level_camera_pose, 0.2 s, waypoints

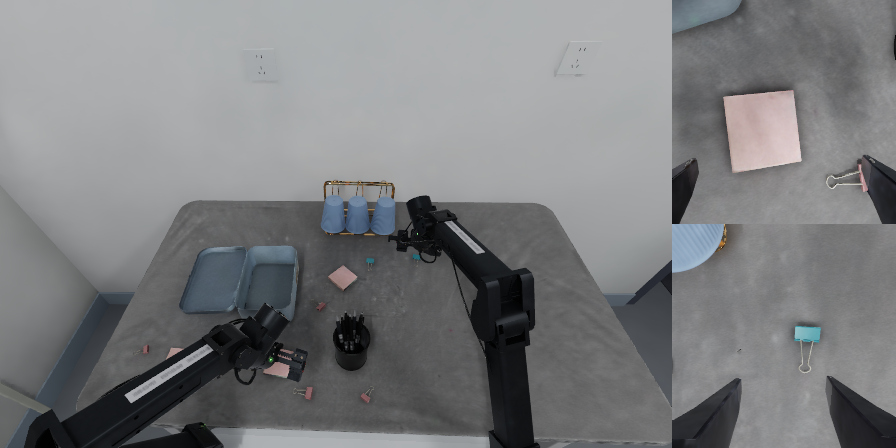R 219 757 647, 2 89 45, 99 6 -14, 49. L -151 766 329, 13 93 34, 95 -2 -32, 95. Camera 854, -1 71 71, 100 2 0
R555689412502589545599506486049 L462691332513593534595498468095

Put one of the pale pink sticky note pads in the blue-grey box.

R559693414510592537597499477050 L457691331505597525597501476094
